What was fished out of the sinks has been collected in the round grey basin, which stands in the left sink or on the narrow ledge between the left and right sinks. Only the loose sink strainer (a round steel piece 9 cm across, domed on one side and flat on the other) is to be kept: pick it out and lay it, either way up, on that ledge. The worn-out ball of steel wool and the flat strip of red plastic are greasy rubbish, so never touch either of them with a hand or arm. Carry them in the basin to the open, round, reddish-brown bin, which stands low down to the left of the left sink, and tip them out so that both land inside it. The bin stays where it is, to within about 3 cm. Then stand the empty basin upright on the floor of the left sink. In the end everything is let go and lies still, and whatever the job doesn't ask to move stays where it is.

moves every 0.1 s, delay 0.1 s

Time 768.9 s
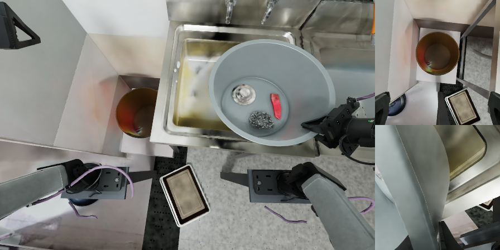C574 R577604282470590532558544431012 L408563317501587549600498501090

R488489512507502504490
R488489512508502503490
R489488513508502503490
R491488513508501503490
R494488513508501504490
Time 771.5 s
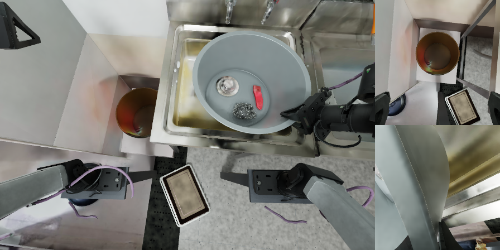C574 R566608291462587531556549433012 L408563317501587549600498501090

R503537532501506495490
R505540534503505494490
R506541534505505494490
R508534528506504493490
R508535526506504493490
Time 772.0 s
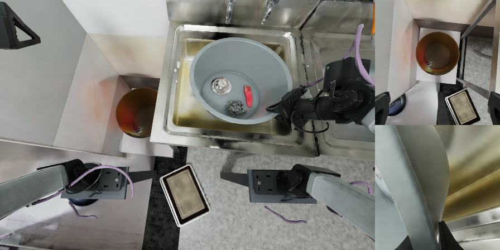C574 R563623302462588529554547430012 L408563317501587549600498501090

R508538525507503493490
R508536521506502494490
R508540515506502493490
R508538512506502493490
R508537511507502493490
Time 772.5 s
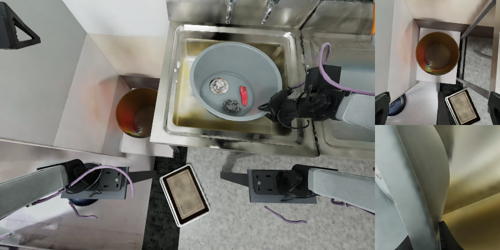C574 R563637307462587532554548431012 L408563317501587549600498501090

R508526508506502493490
R508521507506502493490
R508518507506502493490
R508520505505502494490
R507520500503502494490
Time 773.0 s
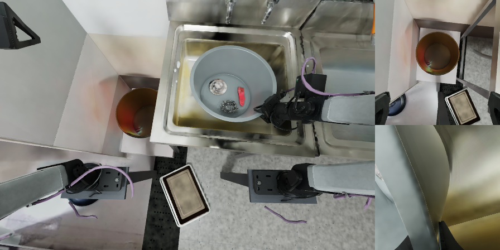C574 R563644310463586535554550432012 L408563317501587549600498501090

R507518497502502494490
R507515498502502494490
R507514498502502494490
R507514498502502494490
R507515496502502494490
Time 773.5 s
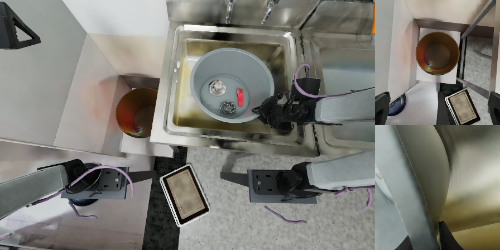C574 R563649310463586536554551433012 L408563317501587549600498501090

R507513495501502494490
R507510495501502494490
R507507496501502494490
R507506496501502494490
R507507494500502494490
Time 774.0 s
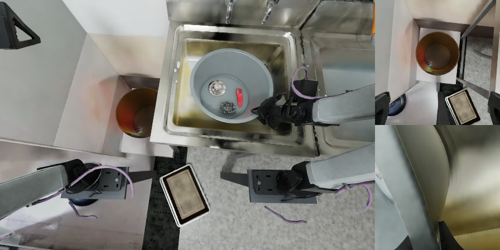C574 R563651311463585537554552434012 L408563317501587549600498501090

R506507493500502495490
R506506494499502495490
R505504497500502496490
R504503499500501497490
R504503498499501497490
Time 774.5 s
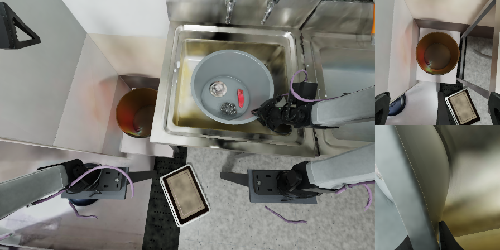C574 R564651310465586538554551433012 L408563317501587549600498501090

R504503498499501497490
R504503498499501497490
R504503498
R504503498
R504503498
R504503498
R503502498
R502502498
R503502498
R503502498
R502502498
R502502498499500499529
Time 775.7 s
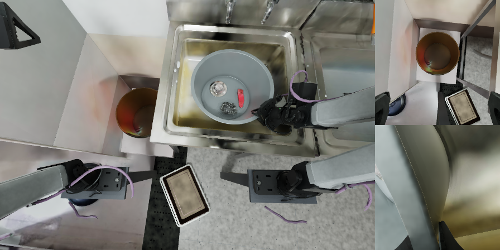C574 R564651310466586538554551433012 L408563317501587549600498501090

R501502498500500500529
R500502497499500500522
R497504490496499502500
R501494481493499503500
R504483474493499503500
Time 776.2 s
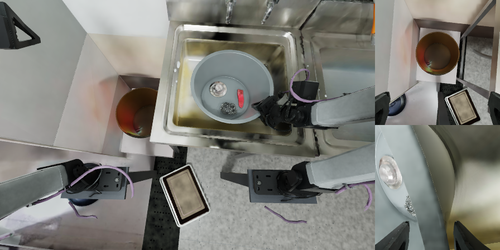C574 R565650313469585543556553436040 L408563317501587549600498501090

R508465470493498503510
R510454467493496502510
R499464475491489499523
R487476487489483496519
R478489497488479493532
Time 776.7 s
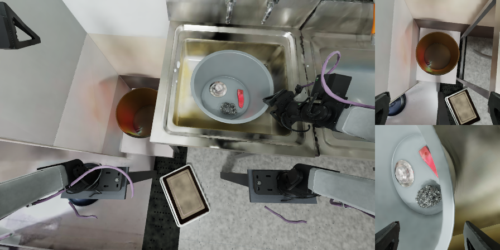C574 R570633312472584546563552443067 L408563317501587549600498501090

R476494501489478490523
R479500505491479489512
R481503509493479488500
R481510513494480487500
R480514516495479487500
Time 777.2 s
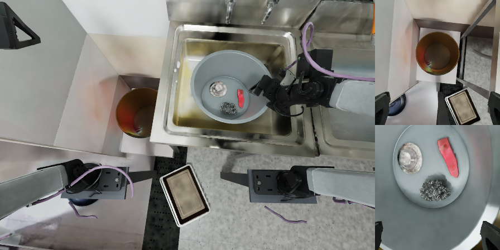C574 R560632319474590535585539464089 L408563317501587549600498501090

R480519518496479487500
R480521521497479487500
R480523523499480487500
R479524524500480488500
R486517517500485491500
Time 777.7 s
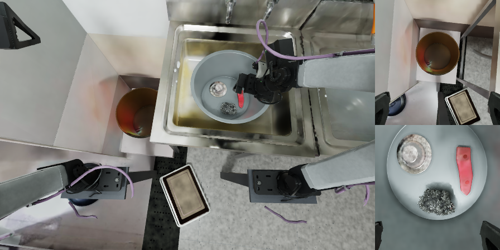C574 R550641329480594528597523490089 L408563317501587549600498501090

R486519516500485492500
R485520518500485491500
R485519516500487492500
R483522515500486492500
R486522513500486492500
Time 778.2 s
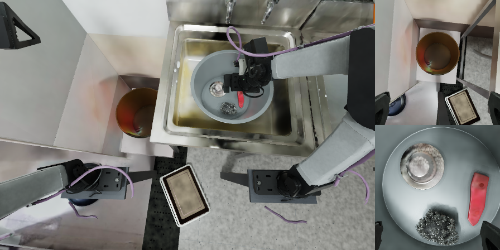C574 R544648337485595528599513509089 L408563317501587549600498501090

R486522514500487493500
R491516508499491495500
R493513505498492495500
R494512505498493496500
R492514505498493496500
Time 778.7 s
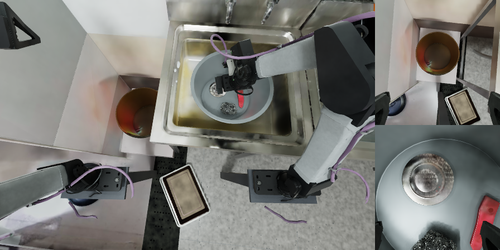C574 R539654343488594531597505523089 L408563317501587549600498501090

R493514501497494497500
R495513499497495497500
R496511500497496497500
R496511501497496497500
R496511500497496498500
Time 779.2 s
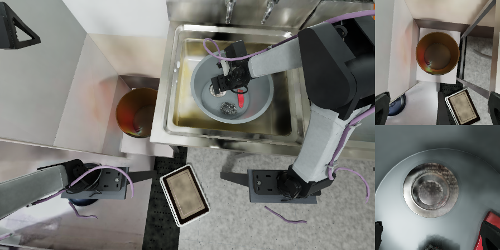C574 R536657345489594532595500530089 L408563317501587549600498501090

R496511499496497498500
R498509496496498498500
R499507496495499499500
R500506494495500499500
R501506494495500500500
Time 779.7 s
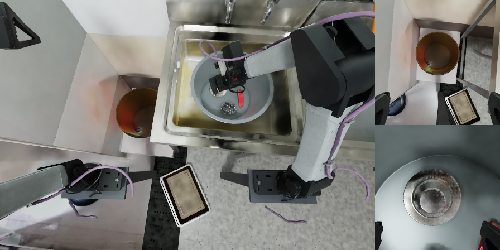C574 R535658347490594533594499533089 L408563317501587549600498501090

R502507492494500500500
R501507492494500500500
R501507492494500500500
R501505493495500500500
R501503494497501500500
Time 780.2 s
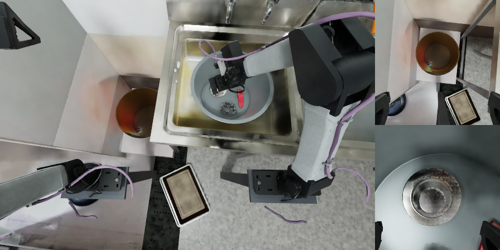C574 R535660346491595530594498533089 L408563317501587549600498501090

R501501496
hold
hold
hold
hold
R500515500
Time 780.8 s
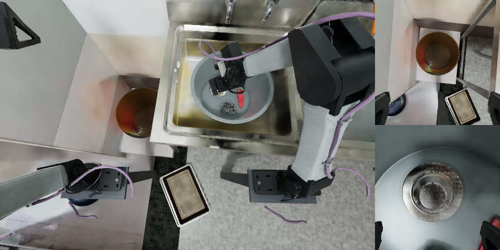C574 R536660345491595529594499533089 L408563317501587549600498501090

R499530501
R499537501
R499537502
R497526508504500502500
R495514513506500503500
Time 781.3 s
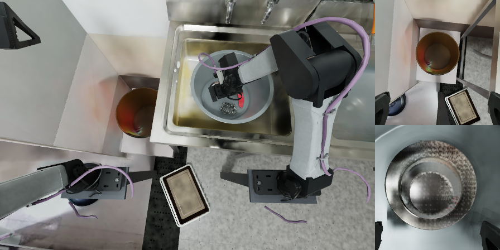C574 R537674342493597524595499532089 L408563317501587549600498501090

R493506516506500503500
R494507513504500502500
R494507513
R495507512
R496507509
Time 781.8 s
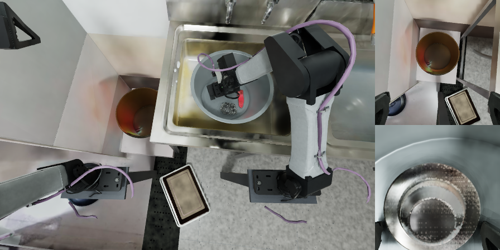C574 R534674348490595530595499532089 L408563317501587549600498501090

R498507505
R499507503
R499507504
R499507503
R500507501
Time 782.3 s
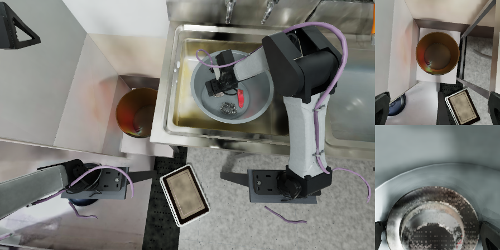C574 R533674351489594531595500532089 L408563317501587549600498501090

R501506499
R502506498
R502506498
R502506497
R502506497
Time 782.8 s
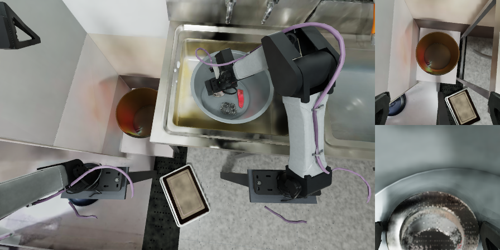C574 R532674352489595530595500532089 L408563317501587549600498501090

R501506497499500499490
R501506497499500499490
R502505498499500499493
R502505498499500499494
R502505498499500499494
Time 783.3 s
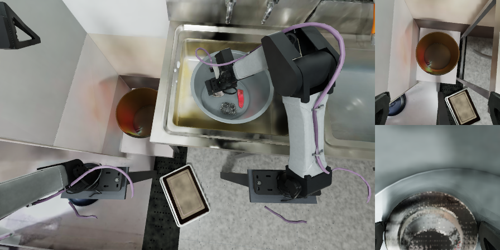C574 R532674352489595530595500532086 L408563317501587549600498501090

R502505497499500499504
R502505497
R501505497
R501505497
R501505497
R502505497
R502505497
R501505497
R501505496
R501505496
R502505497
R502505497
R502505497
R502492496 L511508501499499498500
R502478496 L522517502497497495500
R506465496 L532524502496495493500
R509452496499501500500 L535524502497493493500
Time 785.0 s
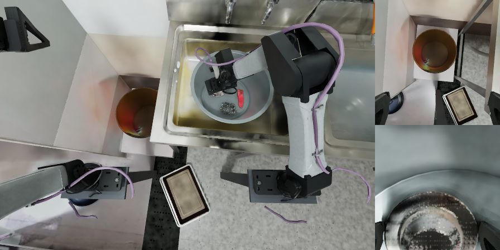C574 R532674352490595529595500532086 L413567317504589545600495500090

R511440499 L534522503498491493500
R508444507504501501500 L522513504500491495500
R513445507505502501500 L521513505500490494484
R519450500503502500500 L524515505500490494484
R526450494501503500500 L530522503498490493492
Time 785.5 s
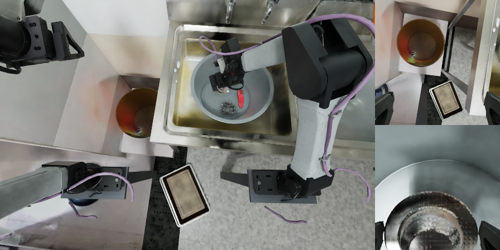C574 R538661349492596526596500529086 L427577318509591540599487507074

R520455498502502500500 L524516503499492495500
R521455499504502500500 L522516504500491495494
R523457495503502500500 L525519505499490495494
R530455490502503500500 L532525504498490494500
R523460495503502501500 L524519504498492495500
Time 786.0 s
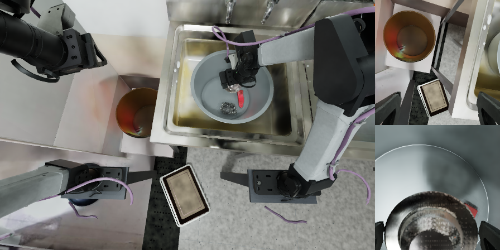C574 R547653346495597524597499525086 L438585317513592538598482512069

R525460496504502501500 L523519505498491495494
R525461493504502501500 L526521505498490494494
R530460488503502501500 L532526503497490494500
R523464492504501501500 L525522502498492495500
R524463494504501501500 L525520504498491495494
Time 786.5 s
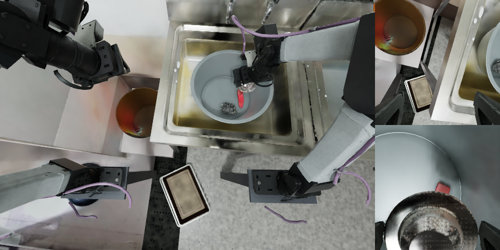C574 R560644343497597523598499517086 L451594316517593533595475520063

R525465492504501500500 L527521504499490495494
R531464487503502501500 L533526503498490494500
R524467490504501501500 L525522501498492496500
R526467491504501500500 L524521502498491495493
R526468490504501500500 L527520503499491495493
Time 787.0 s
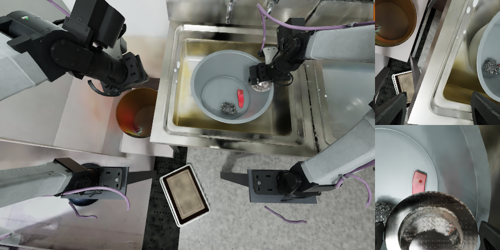C574 R572637340498597523599499512086 L461602316521593532591470528055

R530467486504501501500 L534526500498491494500
R523470489504501501500 L525522500498492496500
R525470489505501500500 L524522501498491495500
R526471488505500500500 L527522501499491495500
R531470485505501501500 L533527499498491494500
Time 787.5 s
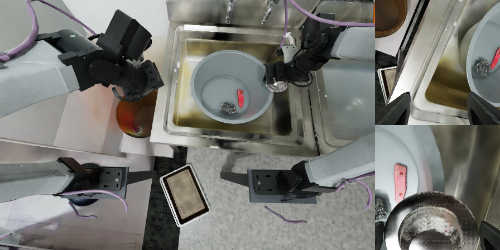C574 R582632335499597523600499507086 L473610315525592531587465535052

R525473488505501501500 L526523498498493496500
R525474488506500500500 L525522499499491495500
R525476486505500500500 L527522500499490494500
R529475484506500500500 L533527497498490494500
R524476488506500500500 L525523498498492496500
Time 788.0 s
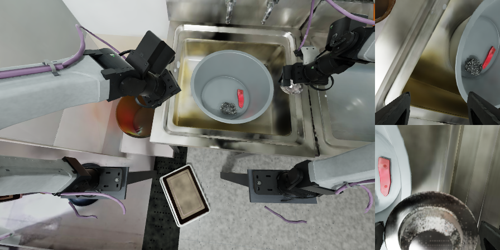C574 R596628330499597524600500501086 L486619313529591529582461542052

R524483488506500500500 L524523498499491495500
R523490487506499500500 L526523499499491494500
R525494486506499500500 L529527497499491494500
R522492491507499499500 L524524496498493496500
R513496499508498498500 L520519498499492496500
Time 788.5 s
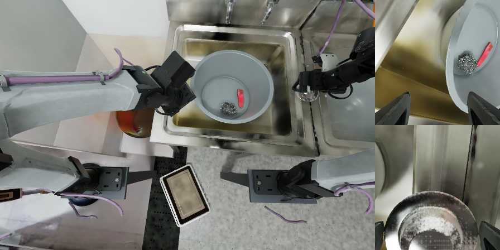C574 R608629323499597524600502495086 L497629311533590528576457549052

R505501504508497498500 L517515500500492496500
R501505505507497499500 L517515500500493496500
R501506506507497499500 L515515500500494497500
R501505506506498499500 L512512500500495498500
R502502506506498499500 L510510501500496498500
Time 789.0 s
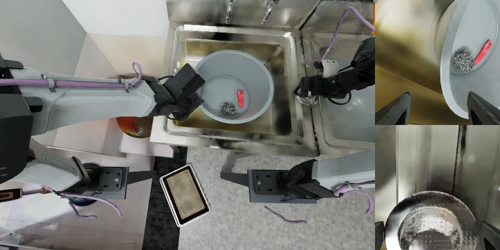C574 R608634323499597526600502497086 L503633310535589529571454554052

R502499506506498498500 L509508501501496499500
R503499505506498498500 L509508502501496499500
R502499504505499499500 L508508501500497499500
R502500504505499499500 L509508501500497499500
R501499503504499499500 L507505502
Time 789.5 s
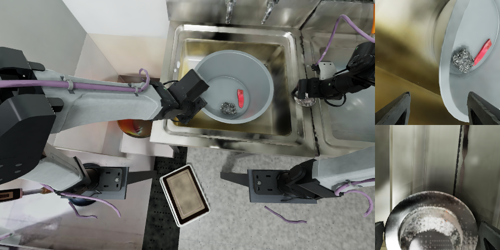C574 R609637324500596528600501497086 L505636309536588530569453556052

R500498501503499500500 L506503502
R499498498 L504501503
R498498498 L504501504
R498498498 L503501504
R499498498 L503501503
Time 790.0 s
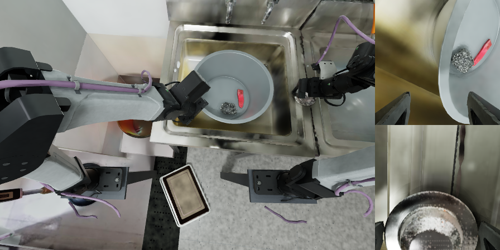C574 R610637325500596529600501497086 L506637309537588530567453557052

R498498498
R498498498
R499498498
R499498498
R499498498
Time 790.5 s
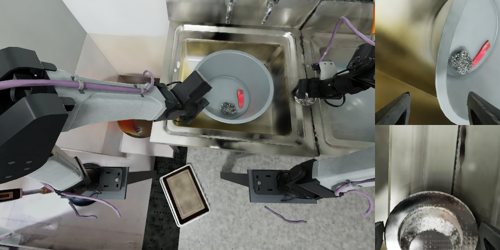C574 R610637325500595531600501498086 L507637310536588531567452557052

R499498498
R499499498
R499499498
R499499499
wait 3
R501498501
R504498501 L505511503
R508498501 L512523507
R511499501 L517533511
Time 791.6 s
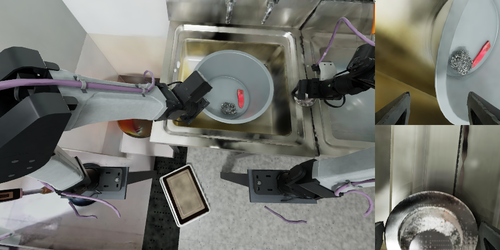C574 R609637324499595530600501498086 L508640311536588530568453557052

R513500502 L519536513
R511500503 L518529513502500498495
R509501504 L518522513502500497495
R507501505501499498514 L513510509502500497460
R507501506501499498505 L508502506502500497460
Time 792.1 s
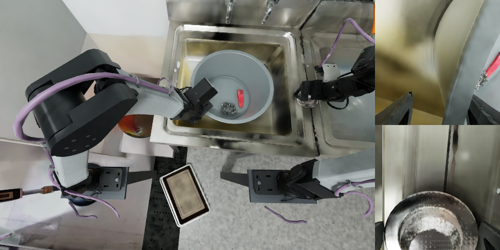C574 R611637322499595530600502498086 L514654315535589530568454557029

R506501506 L504497503502500498471
R506501506 L499501499500500500486
R506500507 L499500499501501500487
R506499507 L499500500501501500487
R505499506 L502490499500500499490
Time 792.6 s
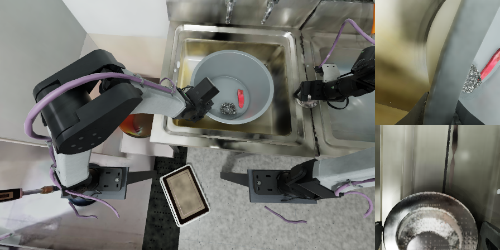C574 R612637323499595530600502498089 L515653315536588531567453558014

R504499504 L505479498
R503492502 L509465496499499499490
R503486501 L512451495498499498490
R502480501 L516439494498499497490
R505463496 L517422492498499495490
